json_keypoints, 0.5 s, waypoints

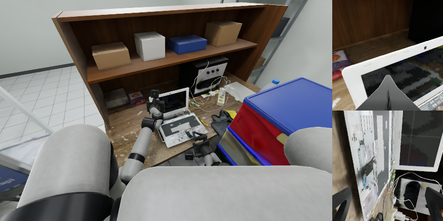R 422 -105 89, 89 34 -29, 27 12 96, 89. L 632 112 209, 97 -10 -20, -10 -99 0, 0. Base. Camera 62 60 699, 70 0 -72, 0 -100 0
{"right": {"points": [315.0, -146.4, 124.1, 407.3, -112.1, 36.5, 436.8, -98.9, 140.9]}, "left": {"points": [515.1, 123.7, 233.2, 630.9, 101.7, 208.7, 633.0, 121.6, 208.8]}, "base": [0.0, 0.0, 0.000]}

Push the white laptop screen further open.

{"right": {"points": [308.8, -141.7, 121.0, 399.4, -106.0, 32.1, 430.6, -93.8, 136.1]}, "left": {"points": [514.3, 123.1, 231.7, 630.1, 100.8, 207.2, 632.2, 120.7, 207.3]}}
